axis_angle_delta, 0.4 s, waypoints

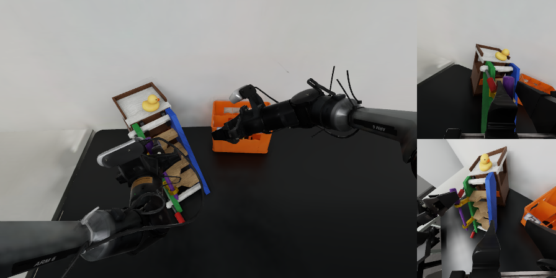R 428 17 197, 24 80 -54, 79 -49 -37, 59. L 358 191 223, 95 17 -26, 23 -94 24, 30. Camera 27 36 628, 65 3 -76, -1 -100 -4

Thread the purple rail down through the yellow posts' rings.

right rotation: -0.59 0.41 -0.69 0.1; gripper: 6.0
left position: -2.1 -0.3 1.1; rotation: 0.02 -0.99 0.14 0.6; gripper: 3.0
